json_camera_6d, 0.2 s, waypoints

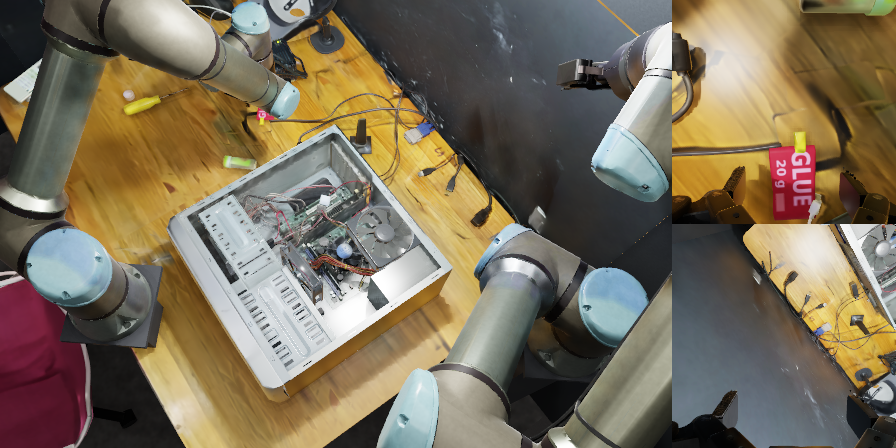R 371 -197 860, 3 -9 100, -100 -7 2, 88. L -179 -301 1542, -1 40 92, -100 -9 3, 77. Camera 1329, 1 -40 -92
{"right": {"position": [0.371, -0.197, 0.860], "rotation": [-0.072, 0.993, 0.095, -0.997, -0.075, 0.020], "gripper": 0.088}, "left": {"position": [-0.179, -0.301, 1.542], "rotation": [-0.094, 0.911, -0.401, -0.996, -0.089, 0.032], "gripper": 0.077}}

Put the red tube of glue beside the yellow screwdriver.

{"right": {"position": [0.371, -0.197, 0.860], "rotation": [-0.072, 0.993, 0.095, -0.997, -0.075, 0.020], "gripper": 0.088}, "left": {"position": [-0.180, -0.301, 1.545], "rotation": [-0.080, 0.912, -0.401, -0.997, -0.076, 0.026], "gripper": 0.070}}
